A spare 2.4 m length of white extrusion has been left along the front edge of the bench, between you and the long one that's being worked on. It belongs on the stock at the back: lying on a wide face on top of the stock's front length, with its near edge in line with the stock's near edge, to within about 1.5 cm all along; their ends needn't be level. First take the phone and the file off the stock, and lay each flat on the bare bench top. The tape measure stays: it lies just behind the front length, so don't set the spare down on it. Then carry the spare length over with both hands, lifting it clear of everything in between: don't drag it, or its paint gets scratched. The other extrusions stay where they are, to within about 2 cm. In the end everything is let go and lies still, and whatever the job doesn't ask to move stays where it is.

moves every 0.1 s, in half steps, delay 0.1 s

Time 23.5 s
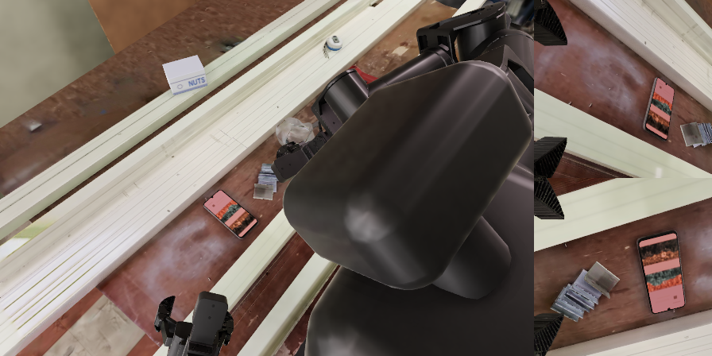C558 R515693369467593515445468577099e601596380 L462692289486573567593532484098e486625168

R639514512499466479500 L582514478474528494500
R642518511496476479500 L580514480475526493500
R641520518493488479500 L580518477473526492500
R640522514491498480500 L583518477473526492500
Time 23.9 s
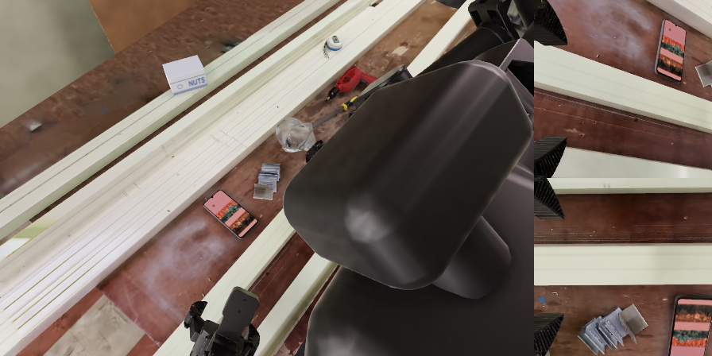C558 R540695371476597507425476561099e614574376 L479697283501586552589522461098e478626172

R637522517489502481500 L578518476473526492500
R637522515488502480500e498438490 L579518478476524491500
R627520517489502481500e491452495 L564516484481520492500
R616518516491500483500 L554516484482516493500
